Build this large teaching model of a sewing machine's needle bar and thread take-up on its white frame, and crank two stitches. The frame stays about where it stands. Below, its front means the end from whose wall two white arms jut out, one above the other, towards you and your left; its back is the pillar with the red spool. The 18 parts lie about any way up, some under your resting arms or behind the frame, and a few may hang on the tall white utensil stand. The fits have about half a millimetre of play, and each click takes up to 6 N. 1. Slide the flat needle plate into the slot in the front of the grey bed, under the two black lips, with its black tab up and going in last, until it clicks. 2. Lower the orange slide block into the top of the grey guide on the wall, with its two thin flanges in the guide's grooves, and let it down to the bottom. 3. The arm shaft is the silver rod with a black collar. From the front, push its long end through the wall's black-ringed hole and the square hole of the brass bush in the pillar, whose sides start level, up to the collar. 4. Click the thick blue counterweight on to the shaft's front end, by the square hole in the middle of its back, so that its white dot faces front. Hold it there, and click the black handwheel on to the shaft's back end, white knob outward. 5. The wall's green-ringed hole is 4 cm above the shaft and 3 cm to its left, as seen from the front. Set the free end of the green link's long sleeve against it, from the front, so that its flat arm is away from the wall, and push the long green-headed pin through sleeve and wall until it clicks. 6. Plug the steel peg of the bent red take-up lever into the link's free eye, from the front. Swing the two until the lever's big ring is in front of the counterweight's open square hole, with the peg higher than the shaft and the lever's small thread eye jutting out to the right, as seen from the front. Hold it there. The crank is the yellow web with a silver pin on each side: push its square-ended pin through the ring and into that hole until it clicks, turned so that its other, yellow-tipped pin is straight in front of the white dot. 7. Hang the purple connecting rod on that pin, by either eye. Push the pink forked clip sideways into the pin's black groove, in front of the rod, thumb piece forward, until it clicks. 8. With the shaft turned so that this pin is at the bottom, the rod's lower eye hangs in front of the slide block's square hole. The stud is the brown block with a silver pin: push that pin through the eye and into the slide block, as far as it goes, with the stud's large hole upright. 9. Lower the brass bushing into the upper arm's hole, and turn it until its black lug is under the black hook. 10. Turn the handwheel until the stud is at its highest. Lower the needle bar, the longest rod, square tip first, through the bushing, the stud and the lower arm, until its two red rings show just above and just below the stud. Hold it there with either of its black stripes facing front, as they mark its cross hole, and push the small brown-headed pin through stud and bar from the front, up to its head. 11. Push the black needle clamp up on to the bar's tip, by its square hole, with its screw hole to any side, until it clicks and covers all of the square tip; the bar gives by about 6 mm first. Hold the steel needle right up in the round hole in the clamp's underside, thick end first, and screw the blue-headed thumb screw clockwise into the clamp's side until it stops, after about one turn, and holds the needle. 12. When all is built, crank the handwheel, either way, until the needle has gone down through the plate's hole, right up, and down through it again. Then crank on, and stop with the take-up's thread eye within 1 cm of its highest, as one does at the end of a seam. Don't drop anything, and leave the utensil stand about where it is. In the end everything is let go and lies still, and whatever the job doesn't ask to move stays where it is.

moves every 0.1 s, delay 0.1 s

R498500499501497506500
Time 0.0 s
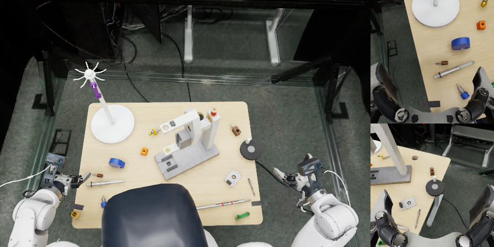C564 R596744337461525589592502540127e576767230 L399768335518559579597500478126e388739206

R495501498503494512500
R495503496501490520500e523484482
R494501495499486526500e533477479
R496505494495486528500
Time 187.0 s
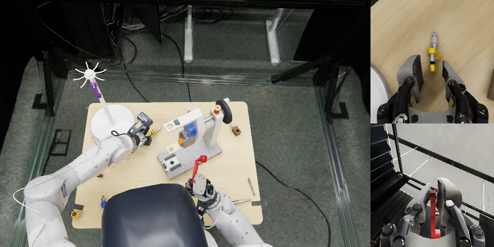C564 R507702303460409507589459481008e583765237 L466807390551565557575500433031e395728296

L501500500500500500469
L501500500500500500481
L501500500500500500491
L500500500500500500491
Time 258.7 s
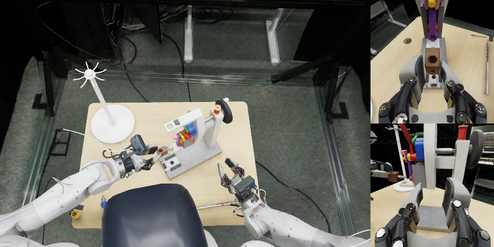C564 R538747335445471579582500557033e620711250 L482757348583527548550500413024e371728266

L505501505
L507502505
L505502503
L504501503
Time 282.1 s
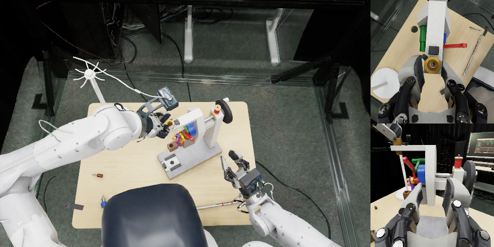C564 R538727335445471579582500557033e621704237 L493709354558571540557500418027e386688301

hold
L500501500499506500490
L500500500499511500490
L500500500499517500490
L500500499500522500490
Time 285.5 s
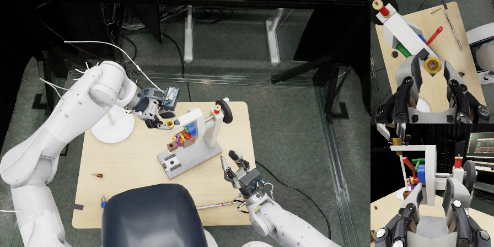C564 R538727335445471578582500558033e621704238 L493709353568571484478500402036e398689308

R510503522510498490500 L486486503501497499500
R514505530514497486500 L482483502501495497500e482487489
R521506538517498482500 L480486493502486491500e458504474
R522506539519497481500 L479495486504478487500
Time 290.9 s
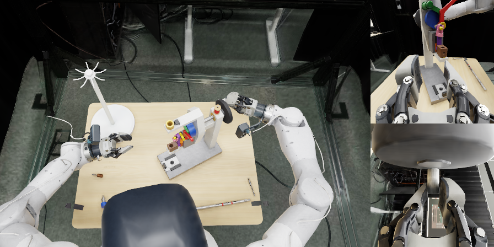C564 R542738394406501535500400501017e599717295 L456750355596477517517500402036e376729277

hold
R500504499
R501509499
R503516495
R505521491
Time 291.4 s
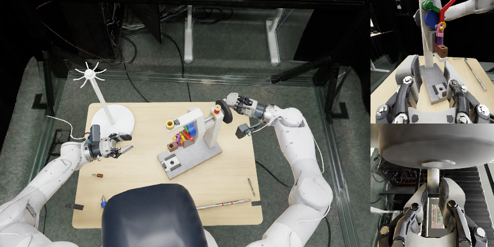C564 R543740393406500535500400500017e600717294 L456750355596477517517500402036e376729277

R508521485
R510518481
R511510479
R511503479
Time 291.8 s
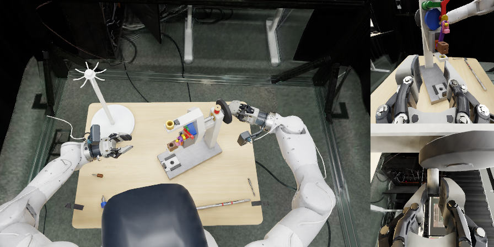C564 R546747387406501535499400501018e603719290 L456750355596477517517500402036e376729277

R510496480
R510491481
R505493489
R504489492
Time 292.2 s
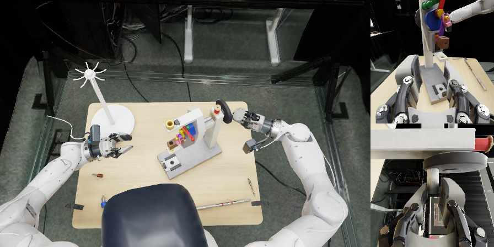C564 R550746381406501535499400501018e608717283 L456750355596477517517500402036e376729277

R505484491
R504477492
R502475496
R501482499
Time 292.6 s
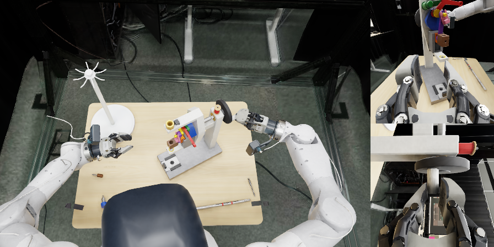C564 R552739377406502535499400502018e611715279 L456750355596477517517500402036e376729277

R499490500
R499496501
R499497501
R499497501
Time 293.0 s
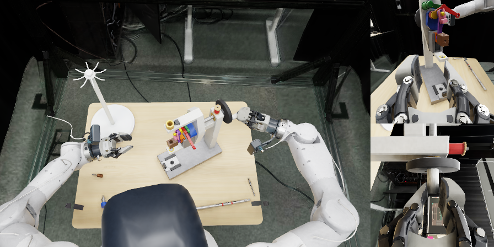C564 R552737377406501535499400501017e612714278 L456750355596477517517500402036e376729277

R499497501
R499497501
R499498500
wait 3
R499499500500500500520
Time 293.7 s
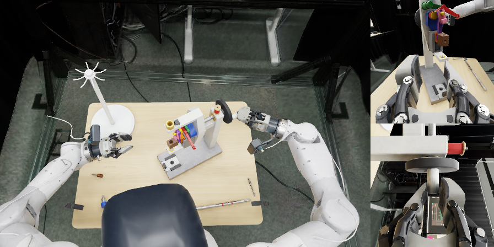C564 R552737377406501535499400501017e612714278 L456750355596477517517500402036e376729277

R499499500500500500520
R500500500500500500514
R501502500
R501502500
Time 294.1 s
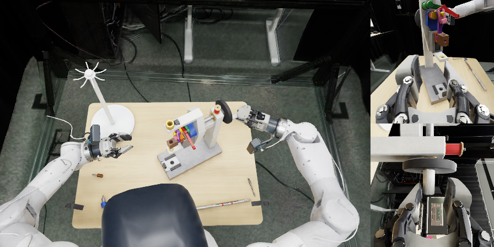C564 R551736377406500535500400500036e612714278 L456750355596477517517500402036e376729277

R502503500
R502503500
R501502499
R501502499
R501502499
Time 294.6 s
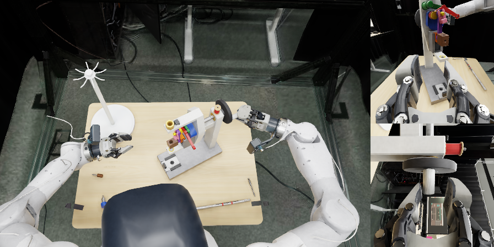C564 R551736377406500535500400500036e612714278 L456750355596477517517500402036e376729277

R501502500
R501503500
R502503500
R502502500
R501502499
R501502499
R501502499
R502503500
R502503500
R501502500
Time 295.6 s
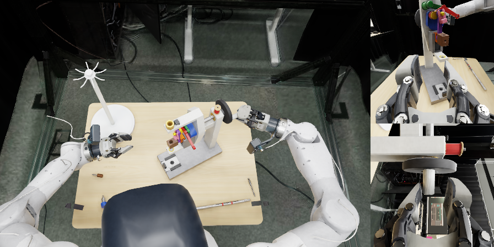C564 R551736377406500535500400500036e612714278 L456750355596477517517500402036e376728276

R501502499
R501502499
R506502497 L503502498499500502500
R511502496 L507504496499500503500
R519502494 L513507491499501506500
R525503492 L517511487498501508500e492489497
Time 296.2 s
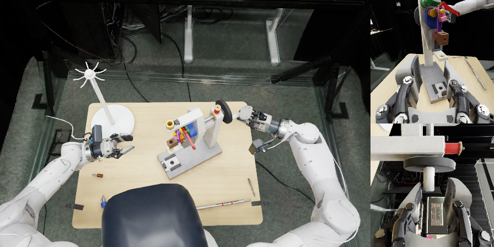C564 R554736376406500534500400500036e612714278 L458751355597481517517500402036e375728276

R532505489490500504500 L521513483497501510500e490487496
R535507487479499509500 L524515480497501513500
R530509488474499511500 L527514478497501514495
R522511490472498512500 L528513478497501514495
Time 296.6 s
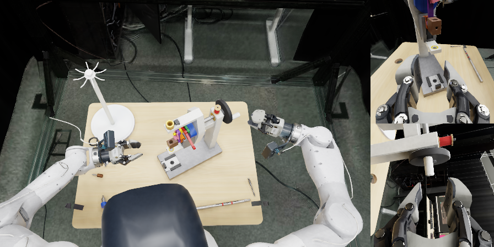C564 R565736371406497533509402519036e613714276 L466757349598498518518500402035e372724274

R515511491472497514500 L529513477496502514494
R512511492472498515500 L529512477496502515500
R510512491473498516500 L529512477497501515500
R509512490474498517500 L530511477497501515500
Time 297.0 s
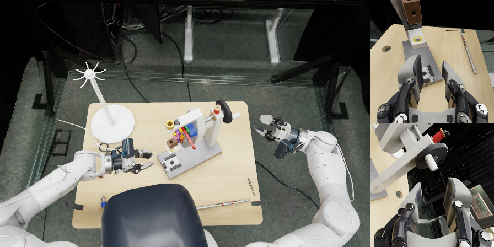C564 R571738367406487532531425559036e613716275 L478764340596524517518499402029e370721274

R507512489476500519500e501515490 L530512477496502515500
R506511487478501522500e503516484 L531510478497502514500
R506508484486504525500 L532511479497501514500
R505508482493506526500 L532511478496501514500
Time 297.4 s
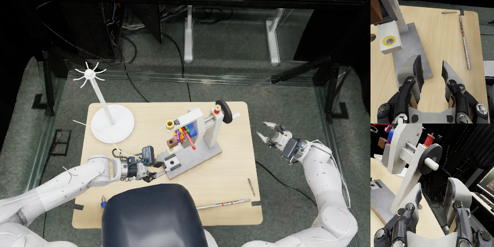C564 R574739363415466540552457574036e613721271 L489770332588546515518498402029e373722278

R504509481499507521500 L533511477496502514500
R503508483503507516500 L532511478497502514500
R504503485507508513500 L533511479497502514500e529517522
R505501485509509513500 L532512480497502514500e534518522
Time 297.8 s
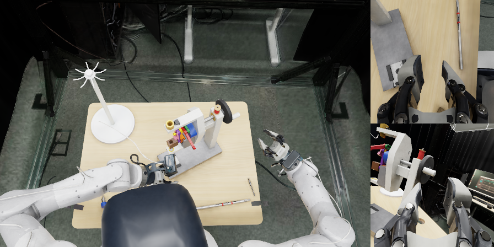C564 R575740357431444545568469566036e612730264 L501776324575565512518498402029e382726286

R506499481511511513500 L533511481497501513500
R508499477513513512500 L532513482497501513500
R504500472502513505500 L532514482496501514500
R503501469491514500500 L531515483496501514500
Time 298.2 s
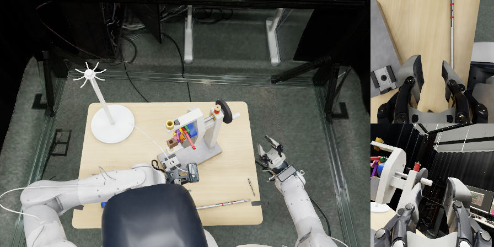C564 R576739351446430546581471551036e609741255 L512780318563577509518497402029e396731294

R494503473484507495500e528452459 L531515484497501514500
R488507480480502494500e524444477 L530517485497501514500
R492505486481502495500 L529518486497501513500e552505510
R489507487481500495500 L526518488497501512500e550502507
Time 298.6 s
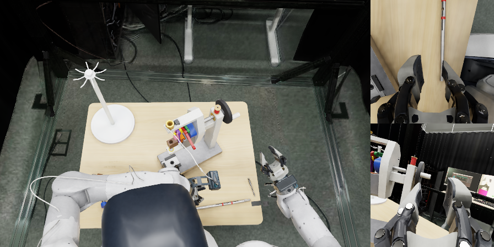C564 R576738343451443565586477545036e616726239 L524787312546588505518497402029e416732302

R487511489478499495500e493498443 L522518490497501511500
R494507488477502494500e483513421 L519518492498500511500
R500501487475504493500e477506421 L515518495498500510500
R499498487474504494500 L512518495498501508500
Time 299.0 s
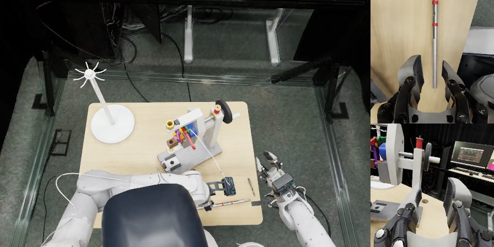C564 R572743340448469580585486550036e615720224 L533793308532595502518496402029e433732303

R496499487474504495500 L507519498499500506500e521492502
R495501486474503496500e478494460 L505519499499500504500e515493502
R495500490485501498500e485502476 L501512502
R498494497 L499505500
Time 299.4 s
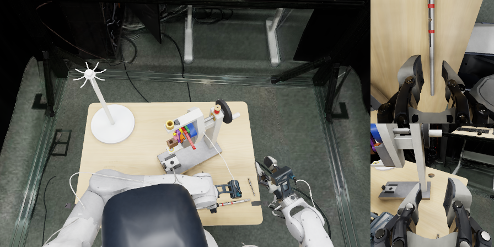C564 R571744335452504587588501548036e607717205 L537800308526597501518496402029e442731303

hold
hold
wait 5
L501504500503500501500
L502508500505500501500
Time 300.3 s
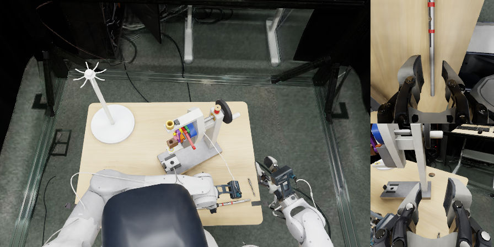C564 R571743335452504587588501548036e606718204 L536801308525597502518497402029e443731302

L504514498509501501500
L504518498510501502500
L503514495506502502500
L503511499
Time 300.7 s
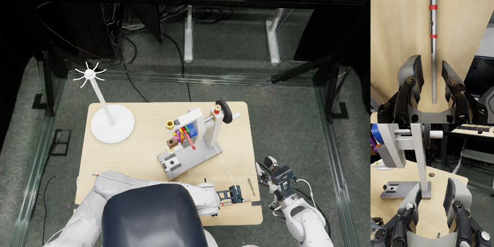C564 R571743335452504587588501548036e606718204 L538806307524596512517508402029e445731301

L502511502
L502511501
L501506500
L501505500
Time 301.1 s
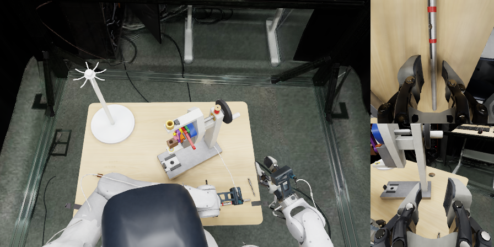C564 R571743335452504587588501548036e606718204 L539810308523596513516509402029e447732300

L501505500
L501507500
L502507500
L502507500
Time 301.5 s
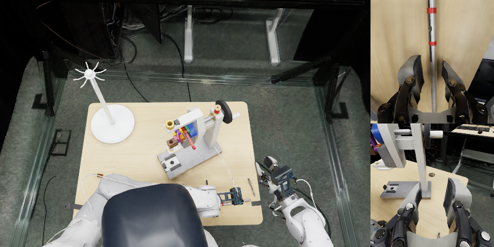C564 R571743335452504587588501548036e606718204 L539811308524596513516509402029e448733300

L501504500
L500502500
hold
L500501499501500500471
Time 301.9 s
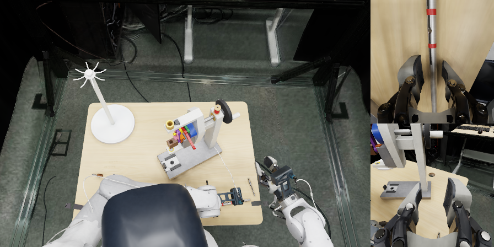C564 R571743335452504587588501548036e606718204 L540812308523596513516509402029e448733299

L500501499501500500471
L501500499500500500483
L501500499500500500490
L500500499500500500490
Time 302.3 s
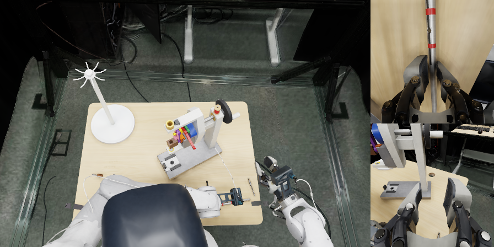C564 R571743335452504587588501548036e606718204 L540813308523596514516510402011e448733299

L500500499500500500490
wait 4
R498498499500499499500 L500495500
R495495498499497499500 L500490500
R491490497499494499500e494513497 L501479502501501500490
R488486497499493499500e493518498 L502471503502502500490
R487478499500492499500 L504461504506509499490
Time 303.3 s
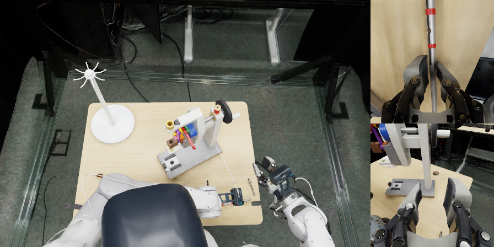C564 R568741334445507584584501555036e606720204 L539806307523596514514511402011e448730301

R485476499500489498500 L505456505510515499490
R484475498500487497495e505509513 L506453508514522499490
R485476497499487497495e506511515 L507453510516526499490
R486471497500486497494 L505458511518527498490
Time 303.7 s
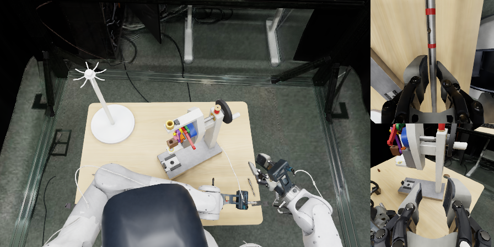C564 R561734333433510574574500567034e607722207 L541791309528594522491525404011e446722306

R485472495499485497500 L505464510518527497490
R486474494499485496495e512498523 L502471508518527497490
R486476492499485496500e511501524 L501474508519526496490
R486474492500486497500 L499477507520525496490
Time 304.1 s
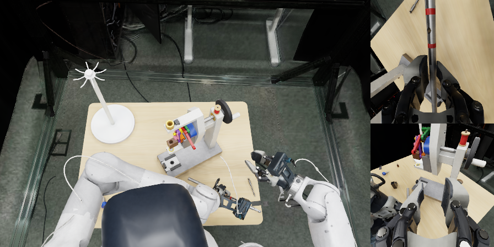C564 R554722329418515555555500583027e612720216 L544776313546583532456553427011e440710312

R486476491499486497500 L498479506520525496490
R488480489498487497500 L497482505520524496490
R489483490499488497500e506499520 L495483505521523496490e478483503
R490487491499490497500e504505518 L494485503522523496490e478485502
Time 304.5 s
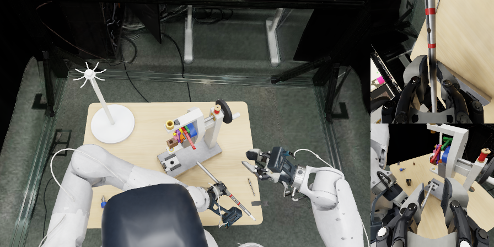C564 R548714324409520537538501592027e616717225 L544767314564568535441573466011e432701315

R491486492500491499500 L493487502521522496490
R492488492500492499500 L491488501522521496490
R493490492500493498500 L490489502524520496490
R489489488499490498500e503499516 L488490500524519497490
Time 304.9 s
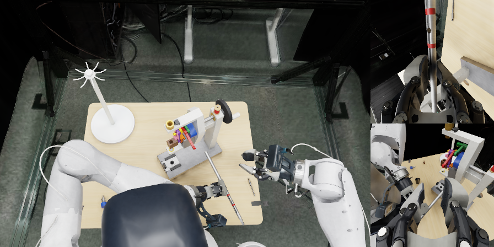C564 R545709321406521526527501596027e618717231 L542761314580550532444582511011e424694315

R485487484498488498500e504498520 L487491500524518497490
R483486484499487498500 L485491499525518498490e487484498
R483488484499488497500 L484492499526517498490e488485497
R484492486499490497500 L483491497526516499490
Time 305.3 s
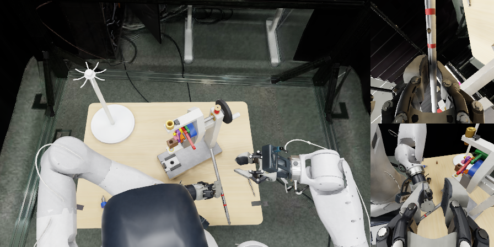C564 R539705315403524510511503599027e619715237 L538757313589537526455575549011e421687315

R484495487499491498500 L482491497527515500490
R484498489499492499500 L480489496528515501490
R484500490500492499500 L479489495528514502490
R484501492500494499500 L478487495528514503490e494471492
